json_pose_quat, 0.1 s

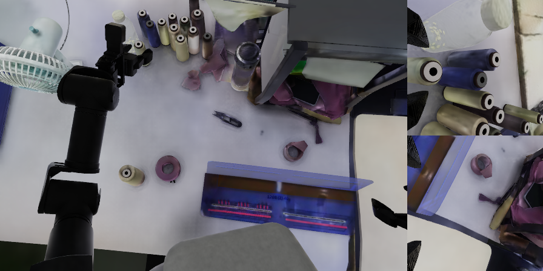R 267 -443 191, 50 23 -83, 41 -91 0, 92. L 700 298 92, 76 -13 -64, -17 -99 0, 59. Camera 182 38 980, 25 2 -97, 8 -100 0
{"right": {"position": [0.267, -0.443, 0.191], "rotation": [0.060, -0.937, -0.199, -0.282], "gripper": 0.092}, "left": {"position": [0.700, 0.298, 0.092], "rotation": [0.034, 0.902, -0.078, 0.424], "gripper": 0.059}}

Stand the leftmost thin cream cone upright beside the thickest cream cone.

{"left": {"position": [0.707, 0.295, 0.083], "rotation": [0.036, 0.902, -0.079, 0.423], "gripper": 0.054}}
